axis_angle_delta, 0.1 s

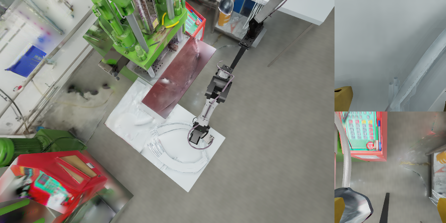R 273 -241 383, 45 0 -89, 2 -100 1, 94. L -107 591 15, -18 1 -98, 14 99 -2, 81. Camera -68 686 1076, 23 -7 -97, -79 -59 -14

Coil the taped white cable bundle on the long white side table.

right position: 0.0 0.0 0.0; rotation: 0.11 -0.99 -0.04 0.1
left position: 0.9 0.6 7.3; rotation: 0.89 -0.44 0.12 4.3; gripper: 9.0
